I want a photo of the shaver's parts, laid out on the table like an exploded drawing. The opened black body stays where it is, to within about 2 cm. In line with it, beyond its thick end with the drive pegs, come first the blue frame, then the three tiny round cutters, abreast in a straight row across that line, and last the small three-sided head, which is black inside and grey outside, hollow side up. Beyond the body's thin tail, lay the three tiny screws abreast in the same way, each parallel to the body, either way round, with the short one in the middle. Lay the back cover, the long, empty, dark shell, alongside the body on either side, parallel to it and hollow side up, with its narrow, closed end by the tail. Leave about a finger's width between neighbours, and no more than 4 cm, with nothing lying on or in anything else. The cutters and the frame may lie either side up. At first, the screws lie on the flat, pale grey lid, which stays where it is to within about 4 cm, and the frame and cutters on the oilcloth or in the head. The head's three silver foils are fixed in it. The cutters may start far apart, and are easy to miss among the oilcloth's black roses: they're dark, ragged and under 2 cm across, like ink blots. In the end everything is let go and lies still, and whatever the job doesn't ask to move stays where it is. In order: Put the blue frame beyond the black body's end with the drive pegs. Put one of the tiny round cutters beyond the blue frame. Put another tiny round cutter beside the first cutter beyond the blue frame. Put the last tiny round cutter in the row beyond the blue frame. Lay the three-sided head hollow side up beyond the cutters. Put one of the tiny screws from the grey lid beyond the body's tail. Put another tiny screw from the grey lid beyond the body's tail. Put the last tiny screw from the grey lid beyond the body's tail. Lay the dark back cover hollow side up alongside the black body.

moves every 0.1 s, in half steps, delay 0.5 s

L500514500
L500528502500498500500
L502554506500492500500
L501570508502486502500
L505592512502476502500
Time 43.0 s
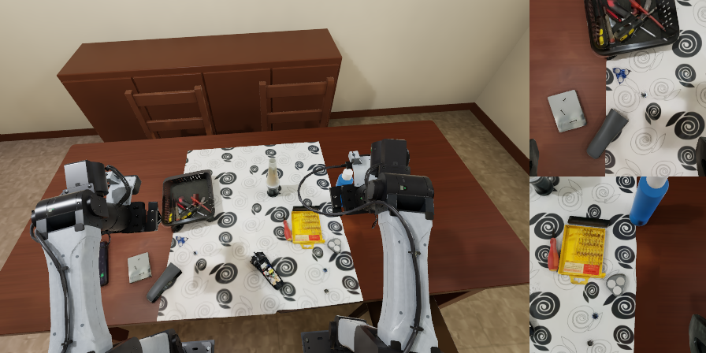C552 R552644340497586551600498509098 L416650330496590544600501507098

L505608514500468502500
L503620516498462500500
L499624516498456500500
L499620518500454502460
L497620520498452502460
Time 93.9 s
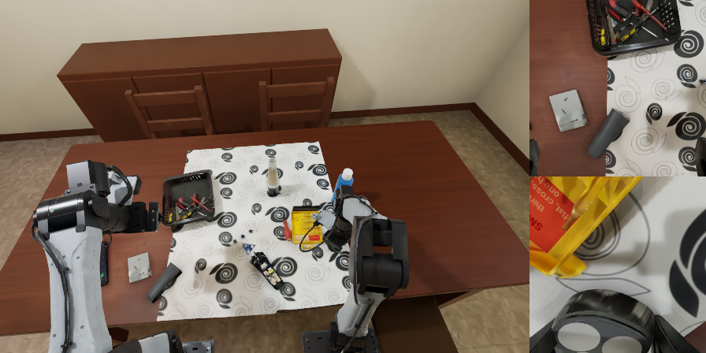C552 R557722344500600498571501570053 L416650330495590544600502508097

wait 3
R500484506504500500505 L502502500500500498495
R501470512506500498500 L506502502500500494495
R501456514508500499500 L518510505499496482490
R501440516510500499500 L531514508498492470490
R501434514508500499500 L551526512494486451491
R501434512508500501500 L567534515491482439500
R493438510508504503500 L577538518485478429500
R487438507510506505500 L585534520482476422500
R459430507521516518500 L589532521478474422500
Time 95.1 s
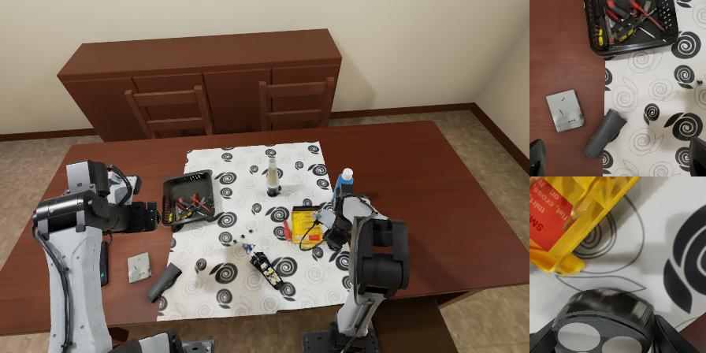C552 R557720345500600499571501570053 L417650331497590544600499509087

R433422507532526528500 L593532521472474420500
R394416502544538551500 L593530519466474421500
R368422492547544570500 L597528517462476421500
R351432485538540587500 L597526517458478425500
R343436480529534598500 L597524515454478424500
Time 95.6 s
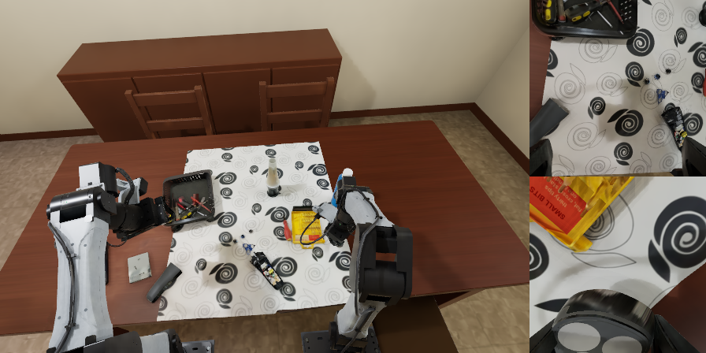C552 R556709346499600502572499569053 L429657333527589538588462526081

R339444478514522607500 L595524515447480428500
R338446472502510612500 L595524513443480428500
R340450468490494612500 L597524513439482431500
R342454462478482609500 L601524512435484433500
R349460458466468600500 L604524510433486437500
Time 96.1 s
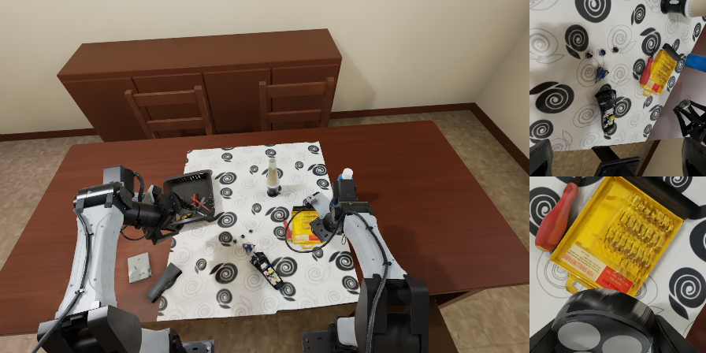C552 R533694349469585542584505553053 L444664338559577526558438552081

R355472457457456591500 L604524508432488441500
R381492457451454570500 L590516503439490451500
R405502455446454552500 L574510498447492460500
R441504461455464533500 L553502494462496473500
R464502469466474520500 L539500491471498480500
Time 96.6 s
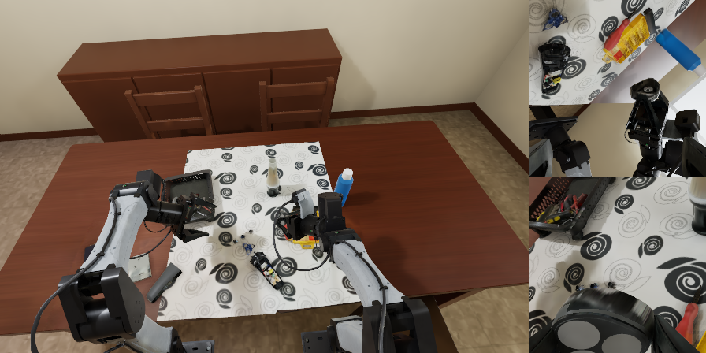C552 R505683350427546550568543560053 L460670341581558512530442576081

R483492481481484513500 L527500490481500487500
R491490489489490507500 L519500489485500489500
R494492494494494506500 L515500491489502491500
R496494496496494504500 L515498491492502493500
R496496496496494502500 L515498491494504494500
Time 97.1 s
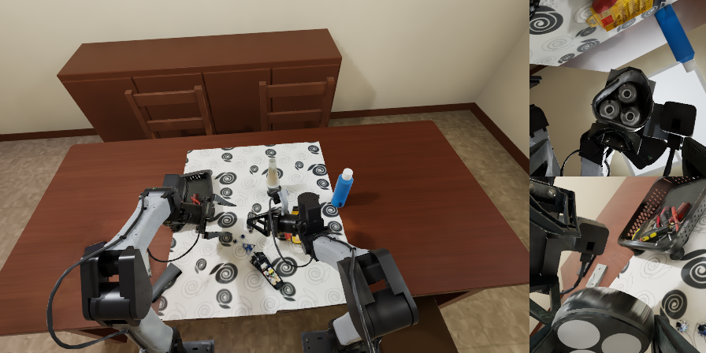C552 R484681346404519522528575560053 L473674344592540504514460591081

R496498496496494502500 L513498491494504494500
R496496498 L511500493496504494500
R498496500 L506502494
L504504496
hold
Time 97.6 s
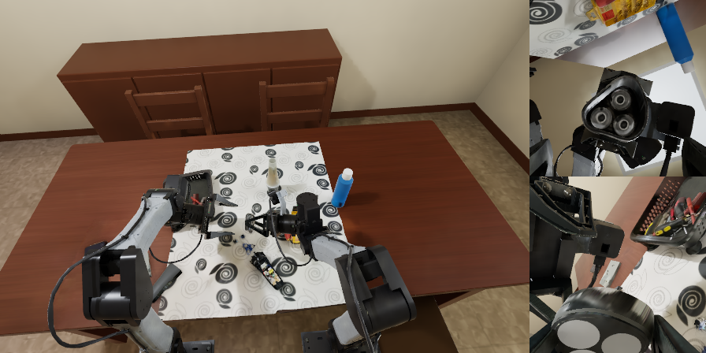C552 R483679345403517519524577559053 L474674344592538503512464593081

hold
hold
hold
L504502500
L510504501
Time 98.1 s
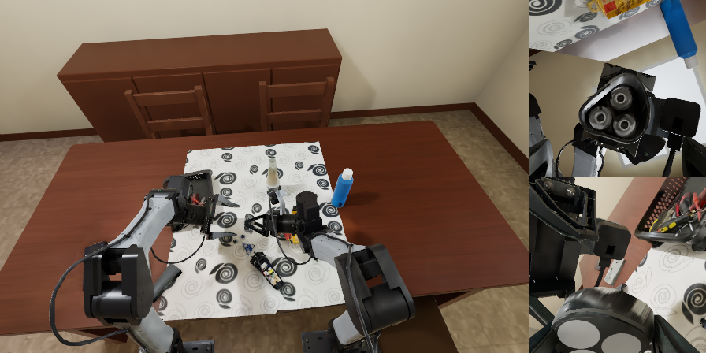C552 R482679345403516516522578558053 L476674343593536501512465593081

L520508500
L528510502500496500500
L532508500496496502500
L530500496492494501500
L524492498496494502500
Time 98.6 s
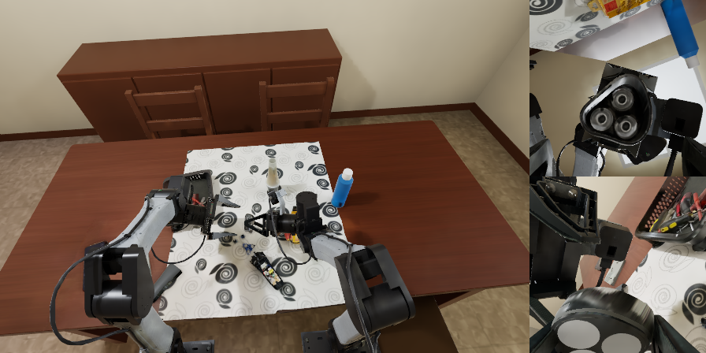C552 R482679345403516516522578558053 L476674343593536501513465593081

L516492499496494504500
L510490501498494504500
L506488502502494504500
L502488502502494504494
L498484504504494504494
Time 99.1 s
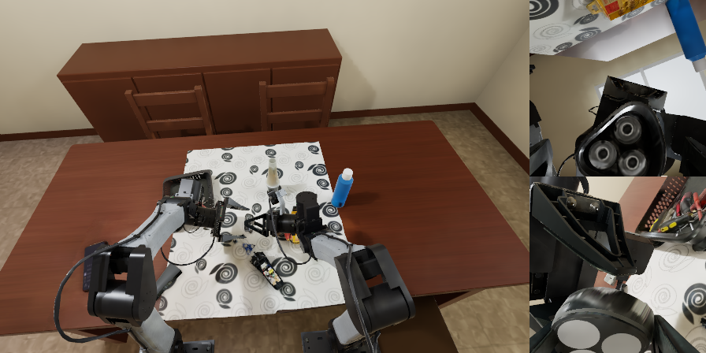C552 R482679345403516516522578558053 L483679343594534499514464592081

L496484504506496502488
L496482504508496503488
L496482504508496503488
L498486504506496502488
L498494504502498502488
